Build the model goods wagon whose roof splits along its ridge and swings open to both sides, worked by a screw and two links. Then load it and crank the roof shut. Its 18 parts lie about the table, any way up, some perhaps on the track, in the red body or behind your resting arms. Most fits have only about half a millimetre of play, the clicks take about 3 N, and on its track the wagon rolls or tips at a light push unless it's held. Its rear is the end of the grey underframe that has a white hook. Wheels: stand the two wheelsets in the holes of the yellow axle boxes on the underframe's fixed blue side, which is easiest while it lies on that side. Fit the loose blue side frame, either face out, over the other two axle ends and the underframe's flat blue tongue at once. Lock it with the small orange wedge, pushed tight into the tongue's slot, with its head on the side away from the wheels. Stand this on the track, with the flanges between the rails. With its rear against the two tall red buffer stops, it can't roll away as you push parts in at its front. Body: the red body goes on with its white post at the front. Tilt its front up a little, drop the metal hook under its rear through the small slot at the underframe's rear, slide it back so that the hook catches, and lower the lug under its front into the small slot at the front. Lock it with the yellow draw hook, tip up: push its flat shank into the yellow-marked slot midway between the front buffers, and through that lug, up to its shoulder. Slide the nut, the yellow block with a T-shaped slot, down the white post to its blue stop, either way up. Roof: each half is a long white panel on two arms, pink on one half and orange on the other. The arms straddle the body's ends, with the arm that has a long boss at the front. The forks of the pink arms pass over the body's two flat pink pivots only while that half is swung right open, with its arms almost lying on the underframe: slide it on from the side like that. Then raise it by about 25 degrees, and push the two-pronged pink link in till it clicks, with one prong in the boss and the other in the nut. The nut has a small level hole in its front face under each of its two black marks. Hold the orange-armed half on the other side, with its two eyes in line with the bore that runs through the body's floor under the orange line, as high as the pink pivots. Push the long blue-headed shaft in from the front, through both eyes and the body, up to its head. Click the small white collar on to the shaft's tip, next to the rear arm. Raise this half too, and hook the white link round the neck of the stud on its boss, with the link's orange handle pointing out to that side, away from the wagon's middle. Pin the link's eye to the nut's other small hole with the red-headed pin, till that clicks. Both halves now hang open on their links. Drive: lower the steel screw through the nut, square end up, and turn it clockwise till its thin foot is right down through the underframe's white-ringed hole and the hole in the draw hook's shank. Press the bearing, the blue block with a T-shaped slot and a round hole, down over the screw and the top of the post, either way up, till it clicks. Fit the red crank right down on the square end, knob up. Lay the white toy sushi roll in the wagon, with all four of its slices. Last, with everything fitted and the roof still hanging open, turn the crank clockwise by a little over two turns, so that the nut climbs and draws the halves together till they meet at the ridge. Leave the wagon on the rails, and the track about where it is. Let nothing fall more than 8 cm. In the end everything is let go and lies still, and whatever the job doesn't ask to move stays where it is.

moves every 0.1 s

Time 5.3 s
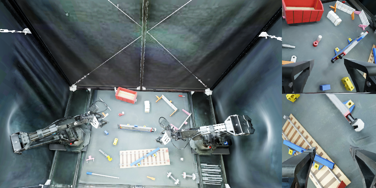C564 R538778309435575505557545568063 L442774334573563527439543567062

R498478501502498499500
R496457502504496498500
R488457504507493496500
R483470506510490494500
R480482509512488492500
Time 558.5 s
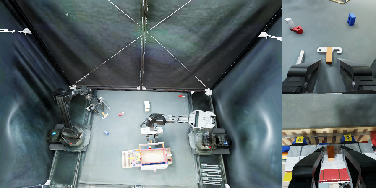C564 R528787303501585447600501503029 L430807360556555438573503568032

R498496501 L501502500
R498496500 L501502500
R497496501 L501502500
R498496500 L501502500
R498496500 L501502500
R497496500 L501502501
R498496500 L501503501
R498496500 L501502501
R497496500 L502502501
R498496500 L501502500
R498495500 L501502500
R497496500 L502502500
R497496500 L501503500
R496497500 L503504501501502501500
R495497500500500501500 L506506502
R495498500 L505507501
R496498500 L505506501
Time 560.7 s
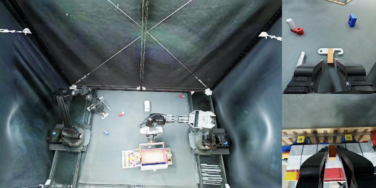C564 R527787304500585447600502504014 L431807360556554438573503568015

R500498499500500501485 L501504499501502502482
R500498499500500500489 L501504500501502502490
R500497499500500500489 L500504500501502502490
R500498499500500501489 L501504500501502502490
R500498500 L500505500
R500498499 L500504500
R500497499 L500504500
R500497499 L500504500
R500498500 L500504500
R500498499 L500504500
R500498499 L501504500
R500497499 L500504499
R500497499 L500504499
R500497499 L500504500
R500498499 L500505500
R501498500 L501504500
R500498500 L500504500
L500490500
L500476500
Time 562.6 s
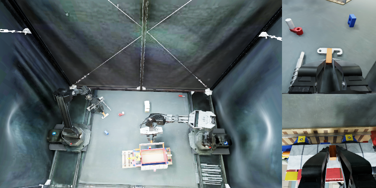C564 R527787304500585447600502504012 L431807360555555437573504568011

R500498500 L505466495506501496490
R501498499 L510460490510501490490
R501498500 L515464483513502486490
L518469478514502485490
L521474474515503485490
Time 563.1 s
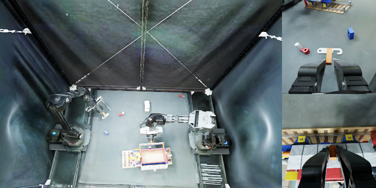C564 R527787304500585447600502504012 L435792354562556445574481565011

L522477473516505485490
L523480472516506485490
L522480471516507486490
L523482470515508487490
L523483470514509487490
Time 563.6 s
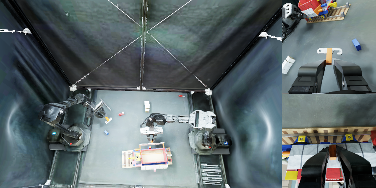C564 R527786304500585448600503504012 L444782341569554451573450547011

L522485470514511487490
L522486469513512487490
L522487469512512487490
L522488469511512488490
L522489469511513488490
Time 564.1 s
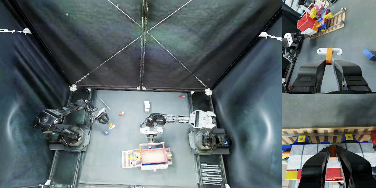C564 R527786304500585448600503504012 L452776329570551450567430522011

L522490468510514488490
L523490468509515487490
L523491468508515487490
L523492467507515488490
L523493467507514488490
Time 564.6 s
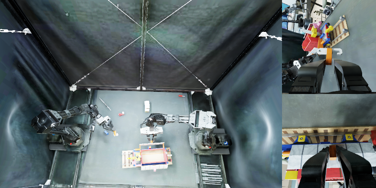C564 R527786304500585448600503504012 L462771313566546440552415492011

L525494467507514487490
L527494468507514487490
L528495468507514486490
L529495467507513485490
L520497479504508491490
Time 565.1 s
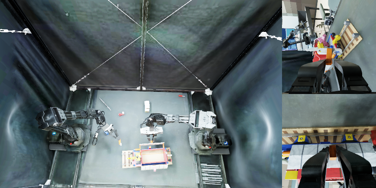C564 R527786304500585447600503504012 L470770297560540431528408471011

L521499479504507490490
L526501476507508487490
L520501479505506491490
L521504482504504493490
L523507486504503492490
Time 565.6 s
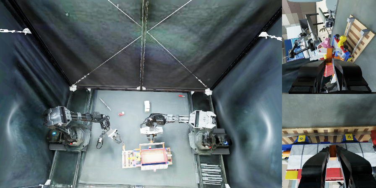C564 R527786304500585447600503504012 L477771289559538429511409461010

L523508486503503493490
L521507490501501496490
L519507494
L517505497
L514505497
